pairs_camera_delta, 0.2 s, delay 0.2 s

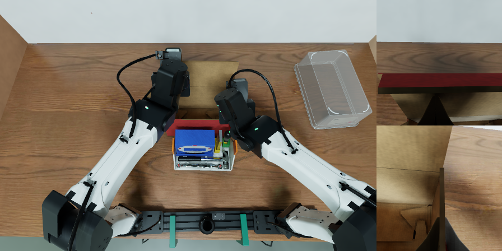R 147 -75 708, 8 -47 88, 99 -5 -12, 2. L -43 -160 661, 5 -62 78, 100 1 -5, 0. Camera 820, -2 -37 -93

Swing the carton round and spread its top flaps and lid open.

R: position x=-4 y=+13 z=+11 rotation rx=-3.8 ry=-7.0 rz=+0.2 grip=-2 | L: position x=-1 y=-41 z=+23 rotation rx=+0.0 ry=+0.0 rz=+0.0
